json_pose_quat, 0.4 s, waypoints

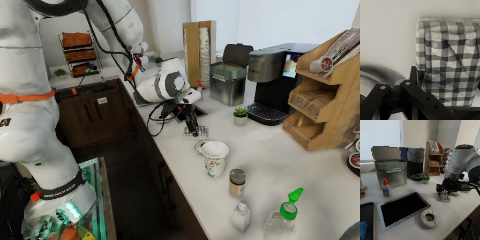R 536 65 23, 21 -15 -97, 54 84 -1, 68. Camera 202 -547 484, 34 80 -49, 90 -43 -9
{"arm": {"position": [0.536, 0.065, 0.023], "rotation": [0.124, 0.280, 0.951, -0.040], "gripper": 0.068}}

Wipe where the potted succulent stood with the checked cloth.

{"arm": {"position": [0.510, 0.067, 0.021], "rotation": [0.116, 0.273, 0.954, -0.035], "gripper": 0.027}}
